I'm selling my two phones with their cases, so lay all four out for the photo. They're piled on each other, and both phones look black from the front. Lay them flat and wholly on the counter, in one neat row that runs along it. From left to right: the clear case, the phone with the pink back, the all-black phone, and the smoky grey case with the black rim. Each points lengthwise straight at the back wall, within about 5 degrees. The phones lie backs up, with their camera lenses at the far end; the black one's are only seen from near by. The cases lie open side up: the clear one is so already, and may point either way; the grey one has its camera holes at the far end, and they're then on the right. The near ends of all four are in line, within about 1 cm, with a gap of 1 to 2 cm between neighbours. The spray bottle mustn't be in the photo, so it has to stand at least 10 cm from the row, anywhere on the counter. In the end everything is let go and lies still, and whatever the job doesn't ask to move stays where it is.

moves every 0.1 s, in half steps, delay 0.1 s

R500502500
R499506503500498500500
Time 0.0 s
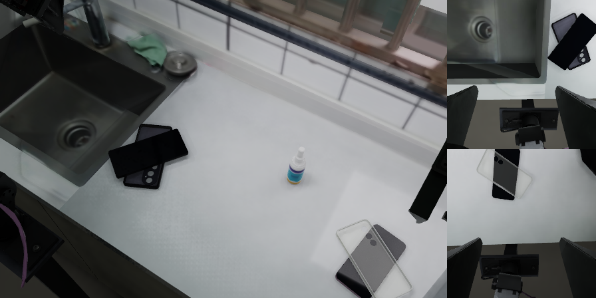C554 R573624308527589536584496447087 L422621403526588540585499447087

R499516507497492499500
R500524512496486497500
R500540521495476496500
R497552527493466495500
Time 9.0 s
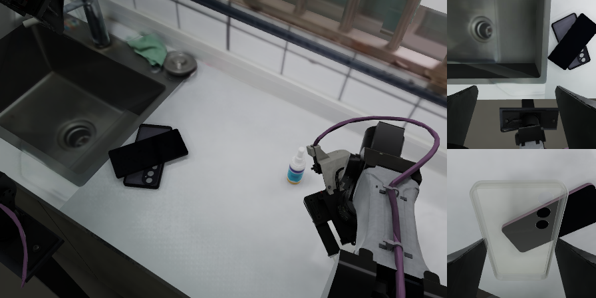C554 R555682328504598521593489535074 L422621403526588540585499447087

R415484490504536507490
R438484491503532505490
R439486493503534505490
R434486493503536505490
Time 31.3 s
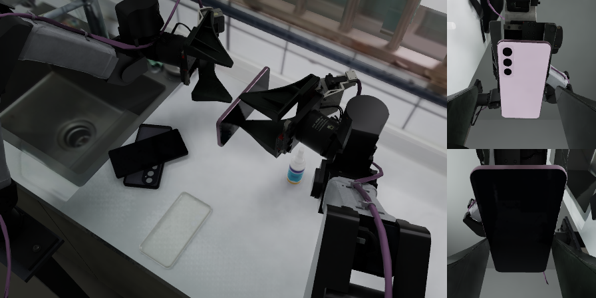C554 R508638369423503564506600503068 L504640384594500466499400500087

R489516492492498507490 L508506486499508498500
R491514491492500507490 L507506487497508499500
R492516493493500504490 L507510487498506501500
R488520491493498504490 L507514484498508501500
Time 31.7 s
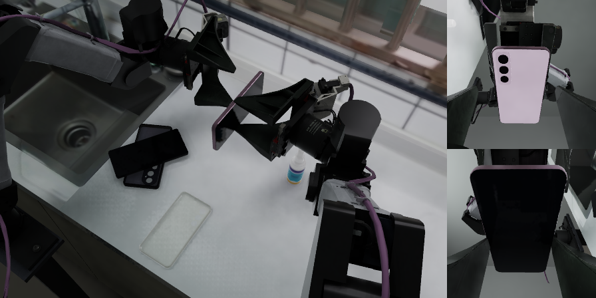C554 R506640369422502562504600502068 L505642383593499464499400500087

R489520492495500503490 L506514485500506500500
R492518493495500503490 L505514488500506500500
R493514492495500503490 L503514489
R497510495 L503512489
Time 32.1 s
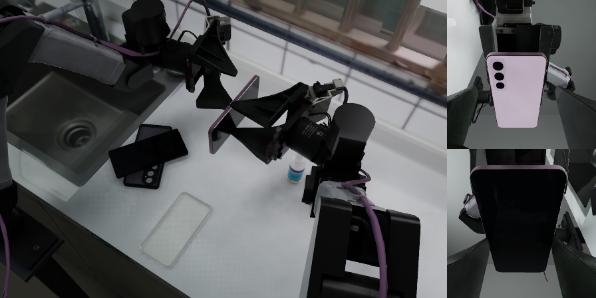C554 R504642368421502561504600502068 L506642382593499463499400500087

R497508495495502503490 L501512490
R496506493495502503490 L501510490
R496506493 L501510490
R499506494 L501510490
R499504494 L500510491
R499504494 L501510493
R499504494 L501510493
R499504494 L499510494
R499504494 L499508494
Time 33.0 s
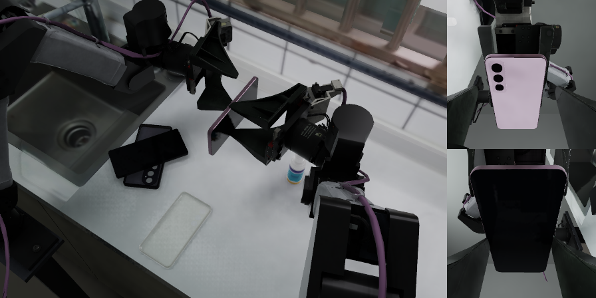C554 R504643368421502561504600501068 L506643381593499462498400500087

R500500496 L499508494
R499496498 L499508494
R499494498 L499508494
R499494498 L499508494
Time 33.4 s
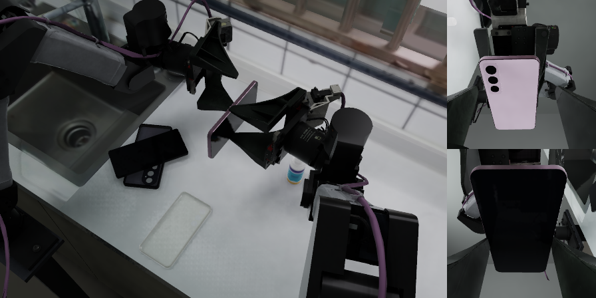C554 R504644367421503561503600499068 L506643381593499462498400500087

R500494500 L499508494
R500494500 L500506496
R500492500 L501504497
R500492500
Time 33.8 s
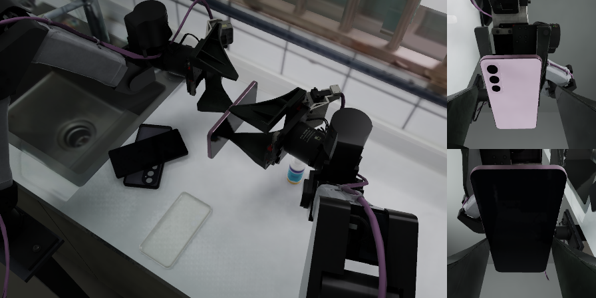C554 R504644367421503561503600499068 L506644380592499461499400500087

R500492500
R500492500 L500502496
R500492500 L501502493498502501500
R500492500 L505502484498504501500
R500494500 L506502478498506501500
R502494499 L507502480
R502494499 L505502484498504501500
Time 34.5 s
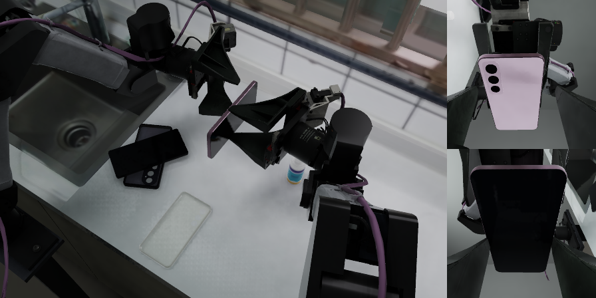C554 R504644367421503561503600499068 L507644378591499459499400500087

R502494499 L504502486498504501500
R502494499 L505502484
R501494497 L505502484498504501500
R501494497 L504500486
